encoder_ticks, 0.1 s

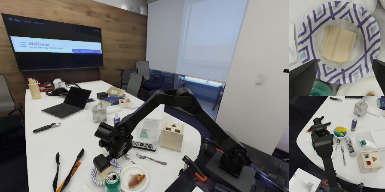R joints 41 138 90 -22 8 28, 398 315 104, 35 12 -93, 20 -98 -5, 62. Camera -33 505 612, 70 -63 -34, -66 -75 4
2514,3621,3077,1797,2139,2372,62

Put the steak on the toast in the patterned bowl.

2492,3488,2952,1744,2079,2151,73
